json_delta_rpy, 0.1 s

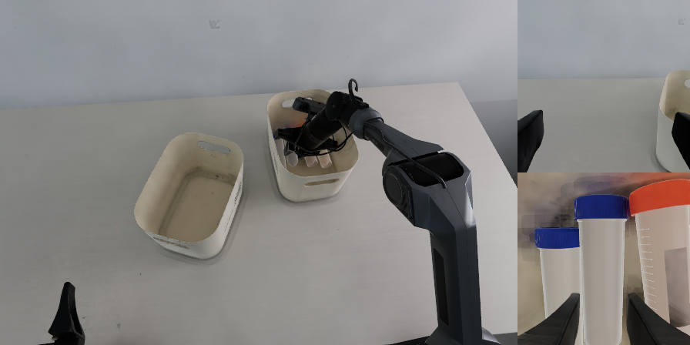R 517 -180 29, 22 34 -92, -13 -92 -37, 36. L 186 294 260, 99 -4 -12, -5 -100 -6, 99. Camera 46 -1 733, 51 -9 -85, -18 -98 0

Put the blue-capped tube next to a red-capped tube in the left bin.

{"right": {"position": {"x": 0.4, "y": 0.5, "z": -0.1}, "rotation": {"roll": 0.2, "pitch": -0.4, "yaw": -0.1}, "grip": 0.25}}
